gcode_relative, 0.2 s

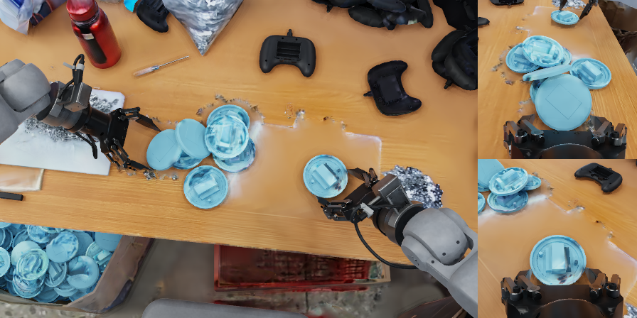R 442 -189 18, 46 46 -76, 72 -70 2, 82. L 477 177 16, -7 -71 -70, -100 3 7, 87. Camera 113 -35 1142, 31 3 -95, 11 -99 0

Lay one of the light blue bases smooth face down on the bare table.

T1 G91 G1 X0.2 Y-0.3 Z-3.9 A0.0 B0.0 C0.0 S75.6
T2 G91 G1 X0.0 Y-4.3 Z-0.2 A0.0 B0.0 C0.0 S87.8
